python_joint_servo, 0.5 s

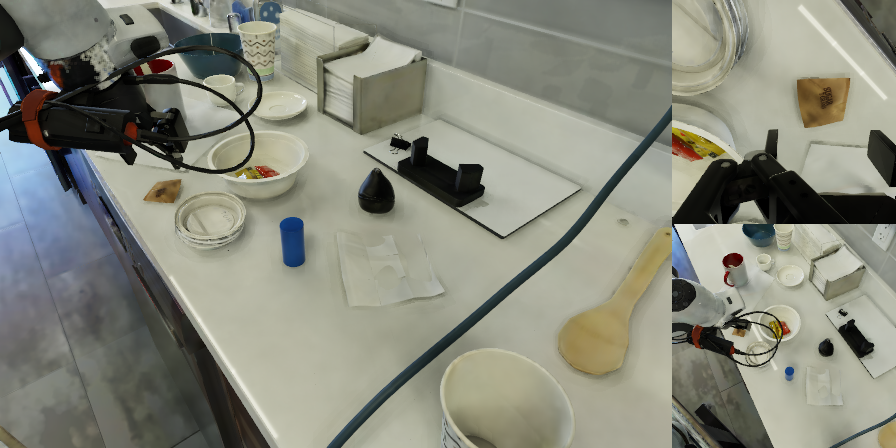R joints 30 -4 -7 -162 60 182 -59, 416 89 70, 34 13 -93, -37 93 0, 69. Camera 64 -426 406, 67 40 -63, 51 -86 -1
arm.servo_j([0.526, -0.069, -0.130, -2.835, 1.052, 3.175, -1.036])
arm.gripper.move(0.069)

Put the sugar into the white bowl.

arm.servo_j([0.590, 0.118, -0.164, -2.632, 1.858, 3.138, -1.834])
